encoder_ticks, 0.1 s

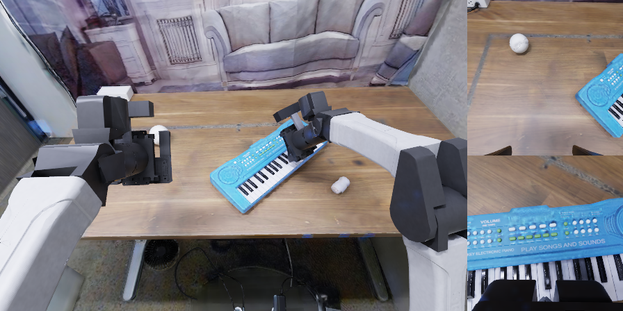R joints 13 125 103 -33 -12 -17, 507 -107 70, 49 33 -80, 56 -83 0, 0. L joints 0 72 72 -43 -1 0, 334 253 226, 73 2 -68, 2 -100 -1, 74. Camera 0 63 634, 69 1 -73, -1 -100 -3
2197,3473,3221,1672,1909,1854,0,2050,2871,2866,1564,2041,2047,74

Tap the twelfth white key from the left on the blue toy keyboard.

2199,3485,3195,1705,1917,1867,0,2050,2871,2866,1564,2041,2047,74
